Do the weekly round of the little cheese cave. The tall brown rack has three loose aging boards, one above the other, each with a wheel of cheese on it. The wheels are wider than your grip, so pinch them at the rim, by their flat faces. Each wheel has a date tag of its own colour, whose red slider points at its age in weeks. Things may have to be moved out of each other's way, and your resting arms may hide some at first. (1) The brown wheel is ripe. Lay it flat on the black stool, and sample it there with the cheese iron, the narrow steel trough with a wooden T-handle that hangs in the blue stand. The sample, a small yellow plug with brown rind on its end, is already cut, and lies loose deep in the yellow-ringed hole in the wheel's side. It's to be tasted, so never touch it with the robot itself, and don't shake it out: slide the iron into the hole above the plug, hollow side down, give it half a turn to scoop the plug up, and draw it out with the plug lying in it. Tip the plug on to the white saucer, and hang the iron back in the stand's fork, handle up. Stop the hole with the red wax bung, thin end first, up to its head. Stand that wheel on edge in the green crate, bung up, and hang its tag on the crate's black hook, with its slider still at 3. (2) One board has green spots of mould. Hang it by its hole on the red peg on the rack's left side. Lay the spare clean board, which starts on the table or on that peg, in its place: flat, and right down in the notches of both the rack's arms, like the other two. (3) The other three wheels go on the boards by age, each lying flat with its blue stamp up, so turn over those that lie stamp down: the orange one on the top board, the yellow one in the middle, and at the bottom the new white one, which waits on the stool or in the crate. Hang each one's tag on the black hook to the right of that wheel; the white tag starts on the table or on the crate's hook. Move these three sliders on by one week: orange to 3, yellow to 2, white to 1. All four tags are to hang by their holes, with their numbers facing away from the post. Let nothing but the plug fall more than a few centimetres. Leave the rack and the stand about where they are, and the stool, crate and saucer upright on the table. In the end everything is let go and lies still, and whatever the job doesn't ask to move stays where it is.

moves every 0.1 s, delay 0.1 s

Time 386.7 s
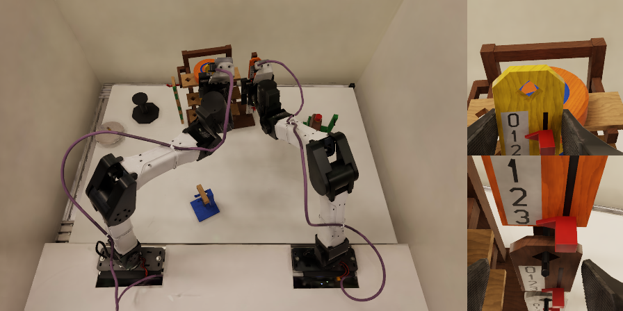C559 R516684435481518596598500520060 L482641407485485598599505515040

R502497502
R500497502
R499497501
R498498500
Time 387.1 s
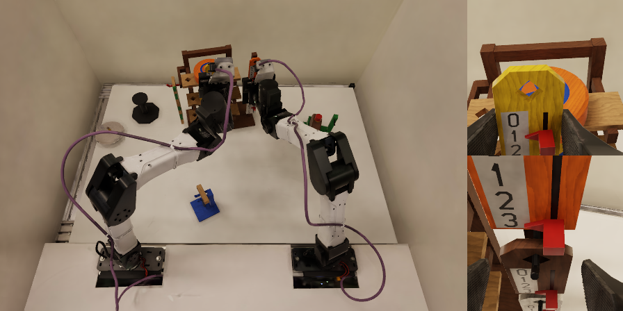C559 R517684436481518597598500519060 L482641407485485598599505515040

hold
hold
hold
R499501499500500500495
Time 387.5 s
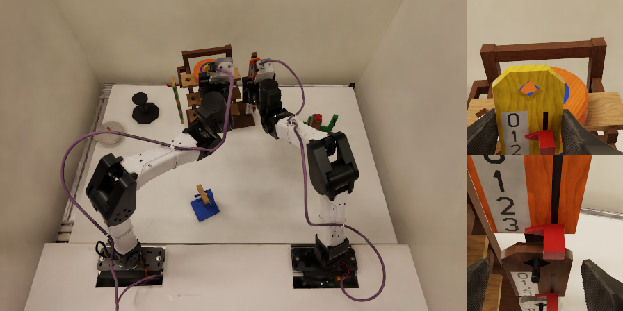C559 R517683436481517597598501519060 L482641407485485598599505515040

R499501499500500500495
R499501499500500500495
R500501499499500499495
R500502499499500499495
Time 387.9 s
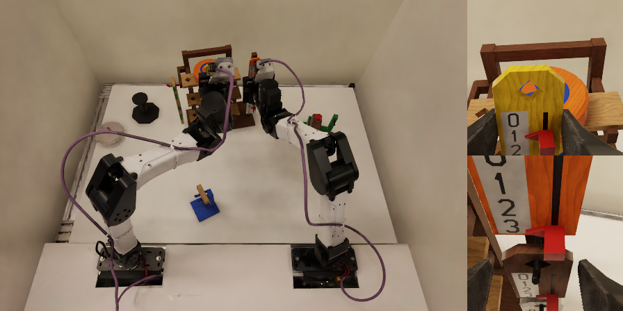C559 R517683436481516597598501519055 L482641407485485598599505515040

R500502499499500499495
R500502499499500500495
R501502500499500500495
R501502500499500500495
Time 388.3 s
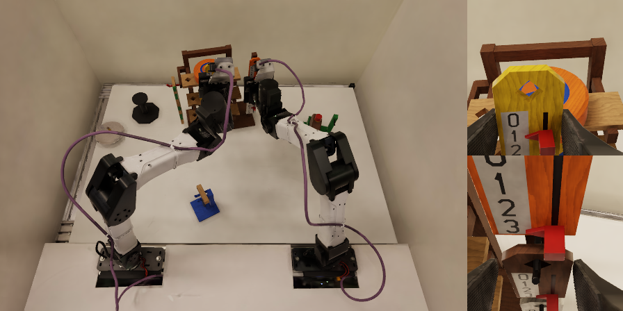C559 R517683436481516597598501519048 L482641407485485598599505515040

R500502499499500499495
R500502499499500499495
R500502499499500499495
R501501500499500500495
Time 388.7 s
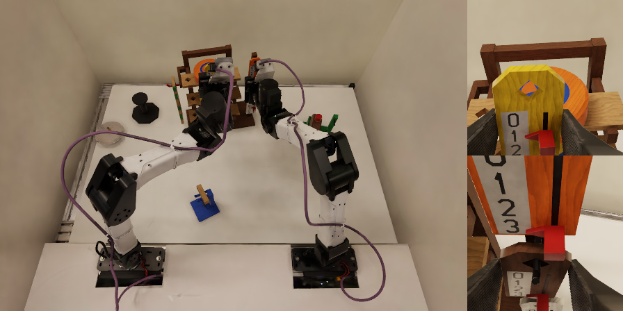C559 R517683436481516597598501519042 L482641407485485598599505515040

R501501500499500500495
R500501500499500500495
R500501499500500500508
hold
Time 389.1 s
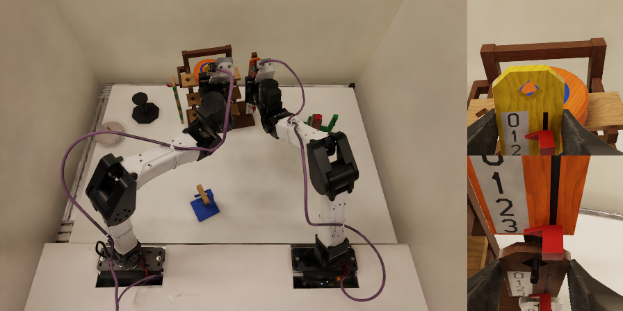C559 R517683436481517597598501519041 L482641407485485598599505515040

R500499498
R501498496
R501497494
R502495492
R503496493
R503496493
R503496493
R503496493
R503496493
R503496494
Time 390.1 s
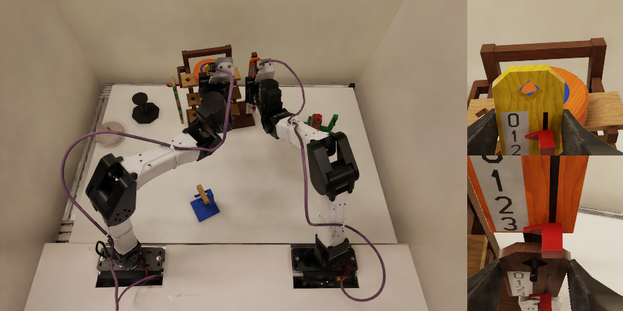C559 R517683436481517597598501519041 L482641407485485598599505515040

R502495496
R501495498
R500496500
R500497500
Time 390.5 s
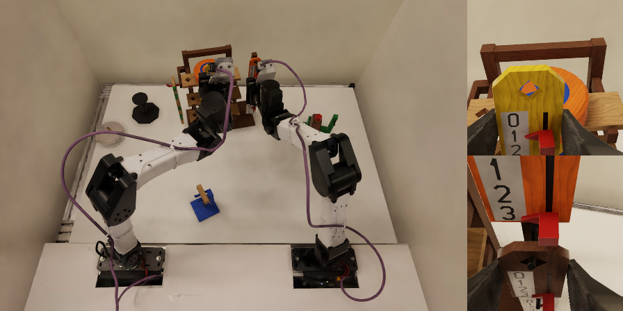C559 R518683434481518597598500519040 L482641407485485598599505515040

R500497501
R500498501
R500497501
R500497501
R499498501
R500498501
R499498500
R499498501
R499498500
R499498500
R499498500
R499498500
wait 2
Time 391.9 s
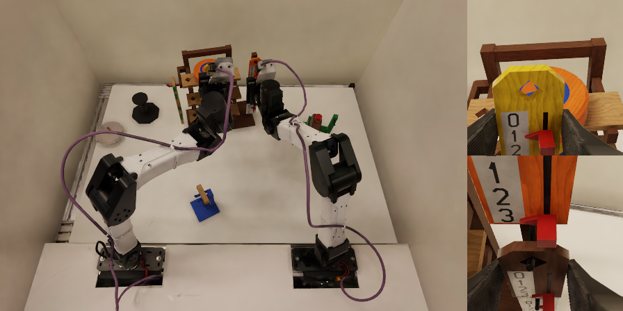C559 R518683434482517597598501518040 L482641407485485598599505515040

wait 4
R501498497
R501496494
R502495492
R502494490500499500500
R503496489
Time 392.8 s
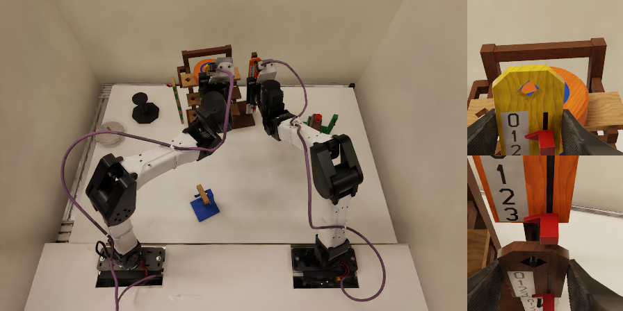C559 R518681433482516597598501519040 L482641407485485598599505515040

R503496488
R504498484
R505502480498498499500
R515507476497500499500 L508507502499501500500
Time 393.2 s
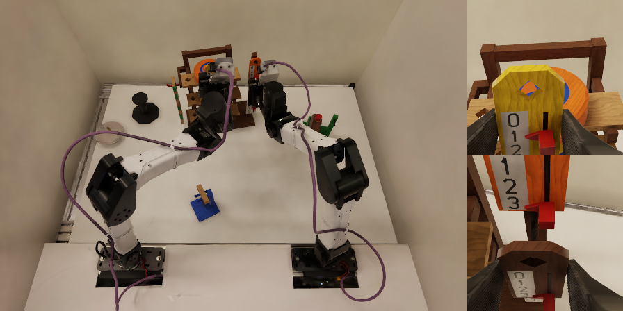C559 R519679429481516597598501519040 L482641407485485598599505515040

R524510475497503499500 L515514503497502500500
R533513477496505499500 L524524506496503499500
R540514481496507500500 L533532508494504499500
R545515484496509500500 L537534509494504498500
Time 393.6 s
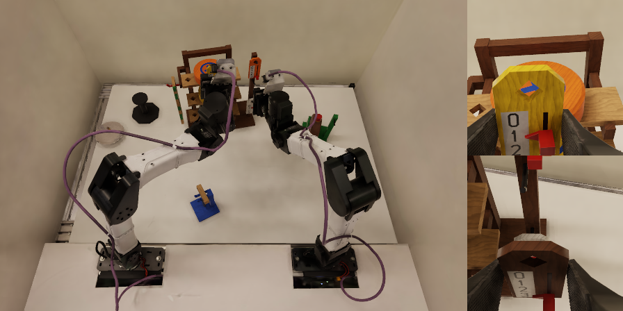C559 R524681419482519596598500518040 L484645408486487598599506515040

R536513491497508501500 L529524506495504498500
R535513491497508501500 L527523506496503498500
R535514489497508501500 L527522506496503497500
R542519484496509500500 L534526508495504496500
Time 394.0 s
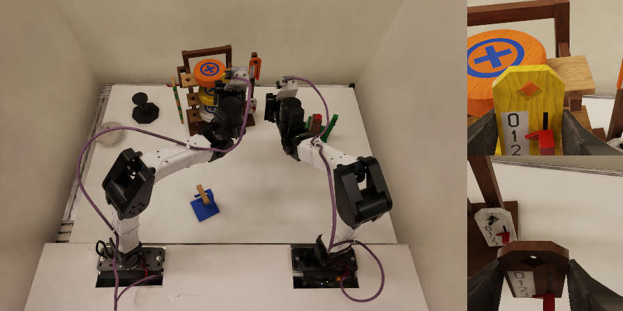C559 R535684414489522597599501511040 L494654410490493599599506510040

R536514489497508500500 L528525506495503498500
R536512490497508500500 L530528505495504498500
R536514488497508501500 L532528505495504498500
R542520483495509500500 L536529507495505497500
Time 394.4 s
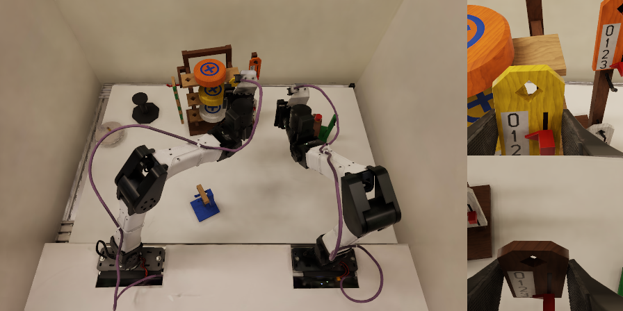C559 R544686409496523597600500504040 L500662412493497600600506508040

R535517487496507500500 L530525506495504498500
R534515488496507501500 L531527505495505498500
R535517487495507501500 L531527505495505498500
R540522482494508500500 L536528506495506497500
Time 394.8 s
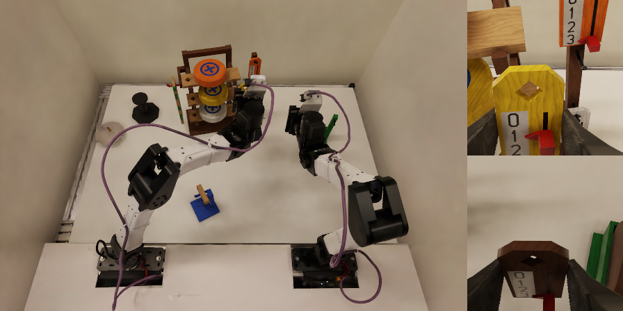C559 R555688404503525597600501496040 L508670414496502600600505504040

R533519487495506500500 L529524504495505498500
R530520486494505500500 L524522506496504499500
R531522485493505501500 L519517509497502498500
R537526481492506501500 L518514513498501497500
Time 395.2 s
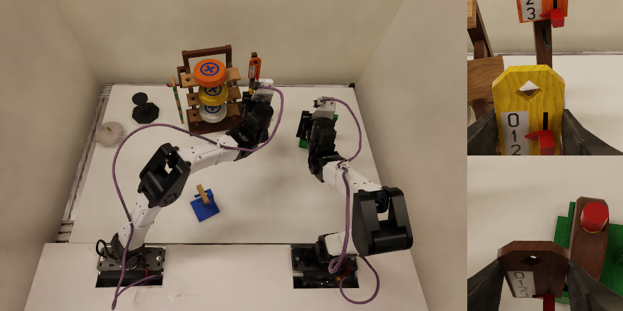C559 R566691399512526596599501488040 L515677416499506600600504500040

R530523484493504501500 L514512509499501497500
R528524483492504501500 L508512511499500498500
R527526483492503500500 L502508513500499498500
R530528481491504500500 L500503517501498498500
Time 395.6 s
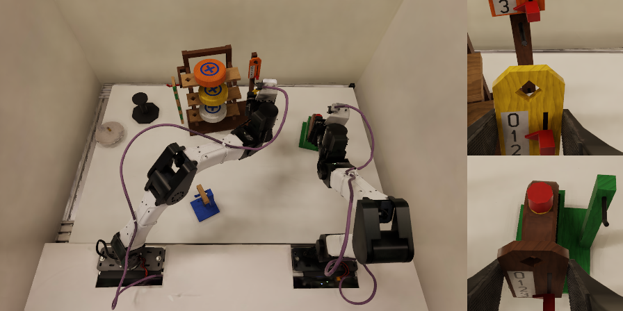C559 R577693394519527594598501480040 L519680418500507600600502499040

R526526484491503500500 L498502516500498498500
R520523492491502500500 L497502512
R516523497491500500500 L498502507
R516524499491500500500 L500502503
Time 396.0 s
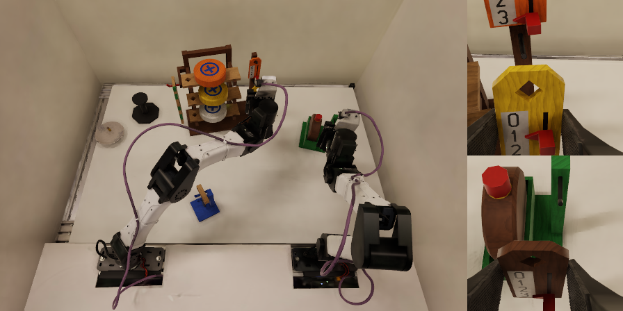C559 R585695390524529593597502474040 L519681422499506600600501501040

R513524500491500500500 L501502503
R507523504491499500500 L501502503
R503520507492498500500 L501502503
R503517510492498500500 L500503502
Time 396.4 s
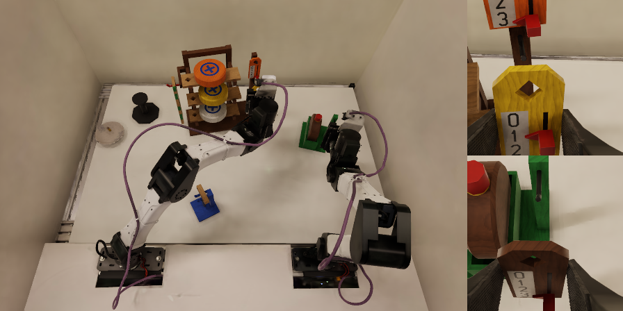C559 R588698390526532591596502472040 L519680422499506600600500501040

R504512512494498499500 L499503501
R505508514495498499500 L499501501
R505508513495499499500
R505509510495499499500
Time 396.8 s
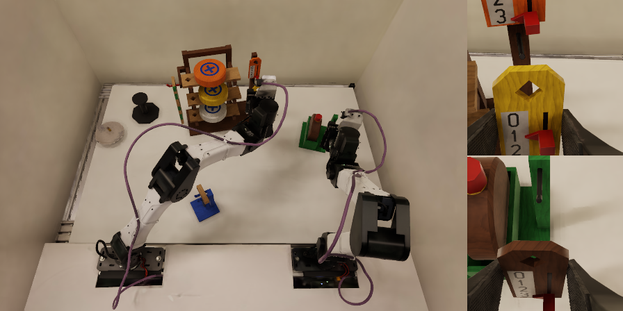C559 R588700392526534590596501472040 L519681423499507600600500501040

R504508508495499499500
R503508505495499499500
R503508505495499499500
R503509504495499499500
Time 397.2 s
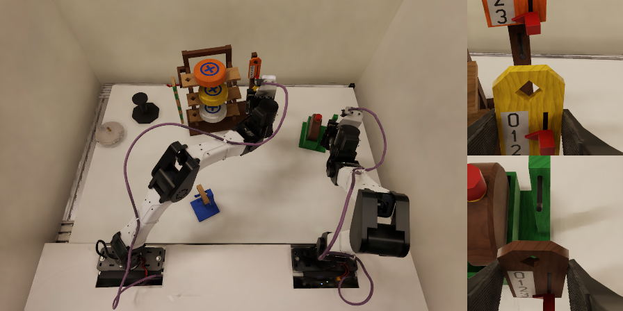C559 R589699394526534590596501472040 L519681423499507600600500501040

R503510504495499499500
R503510503495499500500
R502507501497499500500
R500503500
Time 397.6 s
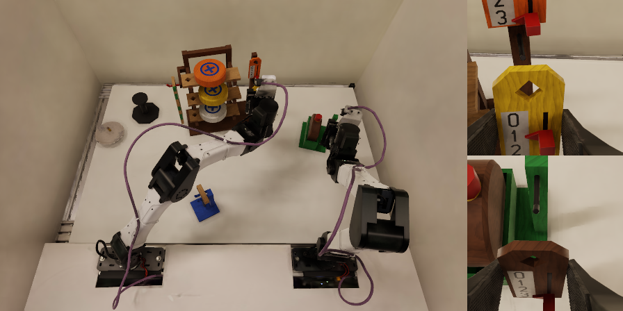C559 R590701395526537589596500472040 L519681423499507600600500501040

hold
hold
hold
hold
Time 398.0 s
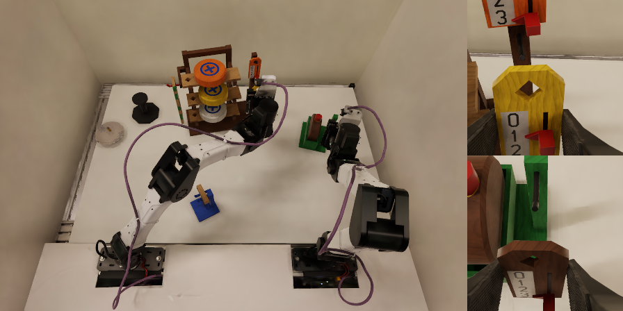C559 R590702395525538589596500473040 L519681423499507600600500501040

hold
R501500505500500500490
R502500508
R503501511
R503500509
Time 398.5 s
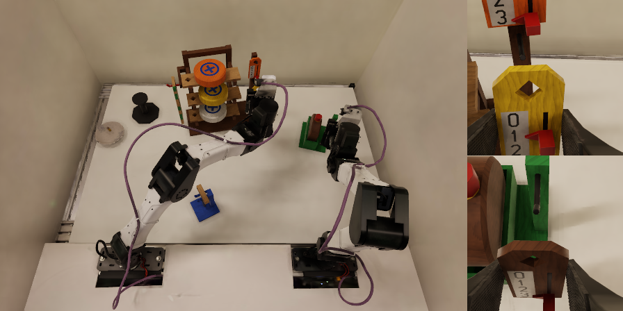C559 R590702396525539589596500473039 L519681423499507600600500501040

R504499508
R504497509501501500490
R504496511
R504497511
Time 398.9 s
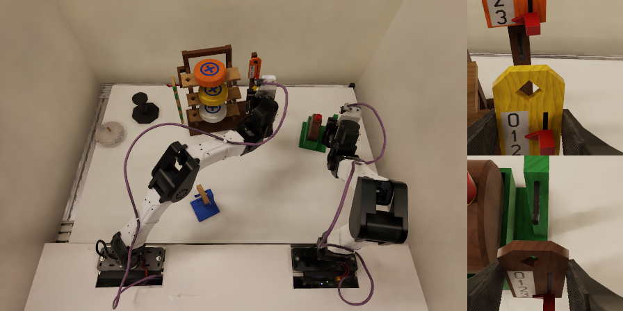C559 R590703398525539589596500473039 L519681423499507600600500501040

R503498507
R503498504
R503496503
R502496503
